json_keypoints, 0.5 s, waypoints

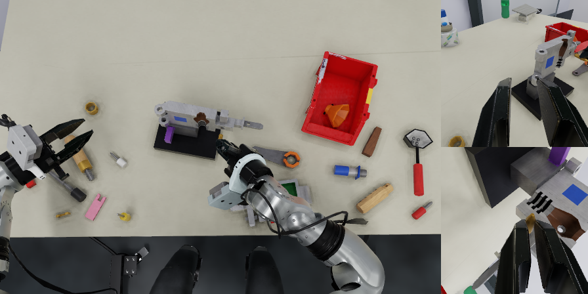R 334 7 107, 60 54 -59, 7 70 71, 7. L 321 247 183, 69 -71 -12, -72 -70 0, 22. Camera 137 -6 823, 26 2 -97, 8 -100 0
{"right": {"points": [262.4, -58.0, 177.4, 333.3, -2.4, 96.9, 335.1, 16.6, 116.3]}, "left": {"points": [238.1, 332.1, 196.9, 305.8, 231.9, 182.6, 336.2, 261.3, 182.6]}}

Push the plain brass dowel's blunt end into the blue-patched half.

{"right": {"points": [275.0, -61.1, 179.8, 341.7, -1.1, 99.6, 343.3, 12.9, 113.8]}, "left": {"points": [237.2, 331.7, 197.2, 304.8, 231.3, 182.8, 335.5, 261.1, 182.8]}}
